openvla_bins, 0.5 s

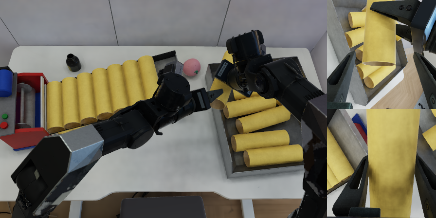R 173 -84 764, -14 -10 98, 86 48 17, 54. L 113 -37 706, 71 -30 64, 64 -13 -76, 77. Camera 863, 1 -47 -88

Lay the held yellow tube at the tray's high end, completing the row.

128 128 128 128 128 128 109 136 126 136 135 123 133 205
